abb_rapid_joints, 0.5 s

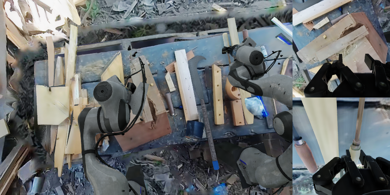R joints -8 37 3 -115 -15 176 15, 695 -426 31, 40 -3 -91, 12 99 2, 29. L joints -19 -1 6 -109 -14 105 -72, 516 206 345, -10 -22 -97, -88 48 -2, 60. Camera 450 156 1424, 6 -1 -100, -26 -97 0
T_ROB_R: MoveAbsJ [-7.5,36.9,2.7,-115.0,-15.4,175.6,15.3], vmax, fine, tool0;
T_ROB_R: g_MoveTo 29.1;
T_ROB_L: MoveAbsJ [-19.0,-1.2,5.8,-109.5,-14.0,105.2,-71.6], vmax, fine, tool0;
T_ROB_L: g_MoveTo 60.3;

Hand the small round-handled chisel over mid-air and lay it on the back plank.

T_ROB_R: MoveAbsJ [-6.3,38.4,1.4,-114.5,-17.9,176.6,17.0], vmax, fine, tool0;
T_ROB_R: g_MoveTo 0.2;
T_ROB_L: MoveAbsJ [-19.0,-0.9,5.8,-109.2,-14.0,105.2,-71.6], vmax, fine, tool0;
T_ROB_L: g_MoveTo 60.4;
